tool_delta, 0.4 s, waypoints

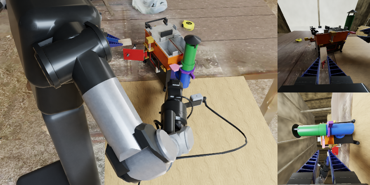R 130 717 771, 13 -4 99, -4 100 5, 33. L -82 738 1015, 98 19 6, 7 -3 -100, 24. Camera 895, 0 73 69, 100 0 0

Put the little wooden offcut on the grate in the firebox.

R500500500500500500499 L459568583500502500476
